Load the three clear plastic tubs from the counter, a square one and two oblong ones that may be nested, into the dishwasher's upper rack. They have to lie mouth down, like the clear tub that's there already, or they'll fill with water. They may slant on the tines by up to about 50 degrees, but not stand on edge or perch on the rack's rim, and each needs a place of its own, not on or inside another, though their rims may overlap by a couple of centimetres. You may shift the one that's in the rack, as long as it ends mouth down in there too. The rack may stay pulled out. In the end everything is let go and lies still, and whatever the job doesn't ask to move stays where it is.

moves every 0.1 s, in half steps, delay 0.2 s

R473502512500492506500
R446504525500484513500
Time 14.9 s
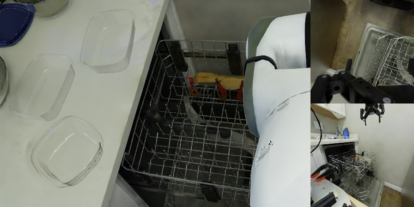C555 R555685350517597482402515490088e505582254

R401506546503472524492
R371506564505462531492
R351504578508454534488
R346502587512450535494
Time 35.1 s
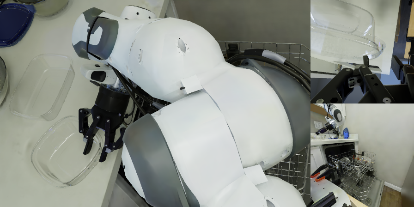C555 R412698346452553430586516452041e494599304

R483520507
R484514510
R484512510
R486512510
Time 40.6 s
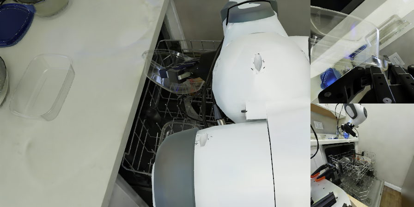C555 R460691401413530539452432445013e507589288

R526590584436564555490
R521592584435562559490
R514596588436558563490
R510598593437554566490
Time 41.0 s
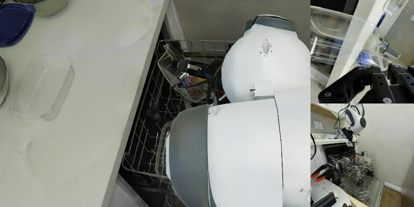C555 R466700411424520561464408485013e510595297

R509604597436552568490
R508610601438550570490
R506618605435544572490
R503624608433538573490
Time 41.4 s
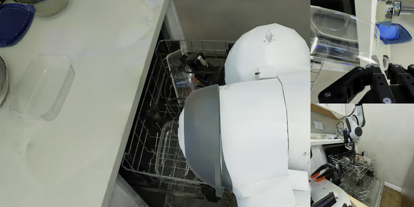C555 R469710421436516575494401515013e512601306

R502630612431536572490
R501632616433538573490
R498638619437538572490
R495644620439538573490
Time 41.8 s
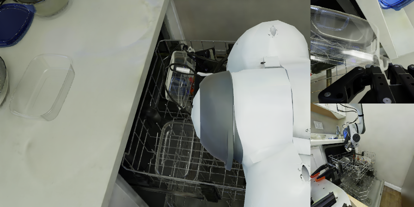C555 R472726436447520583538419544013e515615319

R493648620445536568490
R491648619450534564490
R487648605460528552490
R485646592467522544490
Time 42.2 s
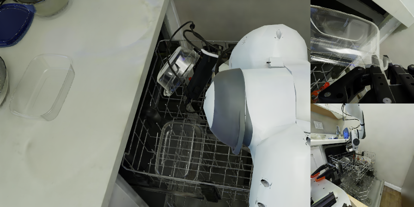C555 R473740449454525585566445551013e516630327

R484642564478514529490
R485640541484508518490
R486630523489502509490
R489622513492500506490
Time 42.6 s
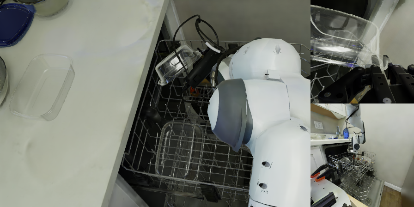C555 R472757459458526587579463549013e515649333

R491608510492498504490
R489598507493498502490
R486588506493498502490
R484584503493498502490
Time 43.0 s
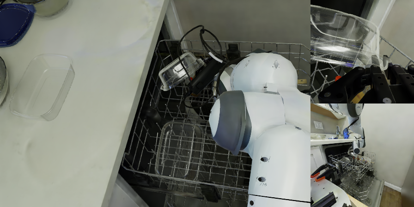C555 R473769461458526587580464549013e514660335

R485578501493496502490
R485574500495496503490
R488560498495496503490
R488548498495498503490
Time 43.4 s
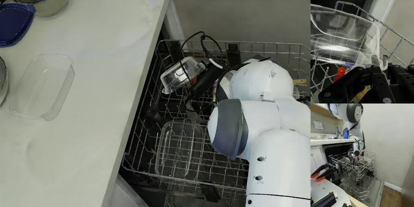C555 R472774461458527587580464549013e512666335

R487540496495498503490
R487534496493496502490
R485534493493496502490
R485534493493496502490
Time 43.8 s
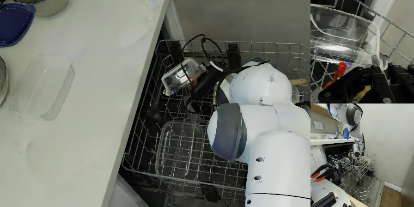C555 R473776462459526587580464549013e511669335

R490534493494498500490
R493526496
R498514499
hold
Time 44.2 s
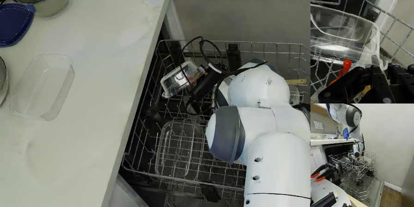C555 R471780461457528586579466551013e511671335

R503496503
R502494501
R501496498
R499498496
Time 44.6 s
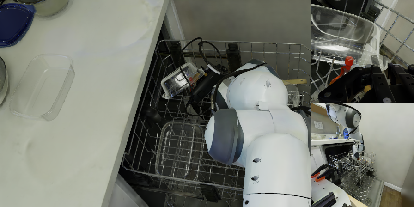C555 R471781461457528586579466551013e510672335

R499498496
R499498496
R499498496
R499498496
R499498496
R499498496
R499498496
R499496497
R501496498
R500494500
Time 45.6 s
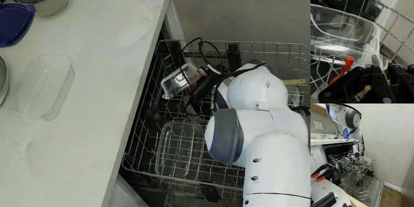C555 R471781461457529586579466551013e510672335

R502494501
R502496501
hold
hold
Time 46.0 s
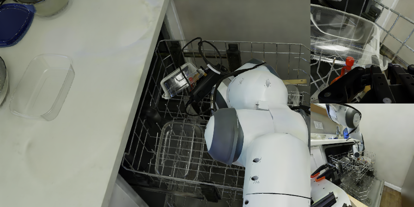C555 R471781461457529586579466551013e510672335

hold
hold
hold
hold
hold
